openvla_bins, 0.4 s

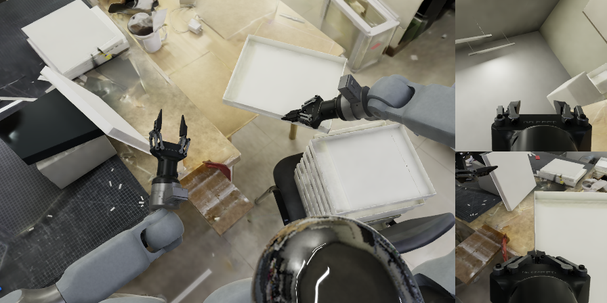R 159 -95 1059, -72 9 68, 31 -84 44, 2. L -146 -95 988, 4 -95 30, 83 20 52, 61. Camera 1115, 0 -48 -88

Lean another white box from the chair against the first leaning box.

116 123 120 125 118 108 0 167 137 132 140 107 179 154
